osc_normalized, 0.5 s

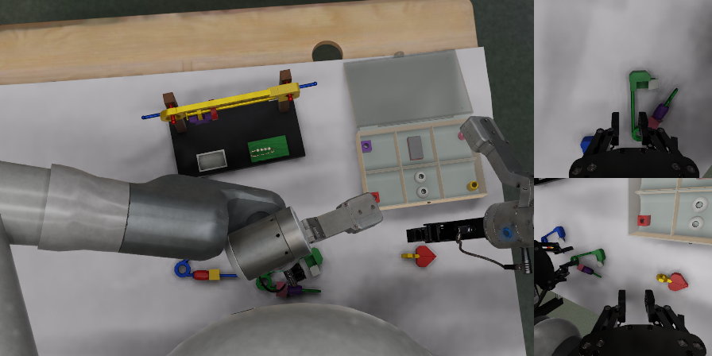R 233 -215 143, 6 51 -86, 4 -86 -51, 22. L 227 -30 81, 3 -13 -99, -95 -33 1, 22. Camera 133 11 1190, 19 -2 -98, -8 -100 0

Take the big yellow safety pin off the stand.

[0.000, 0.000, 0.000, 0.000, 0.000, 0.000, 0.38, 0.505, 0.224, 0.474, -0.414, -0.143, -0.237, 0.35]
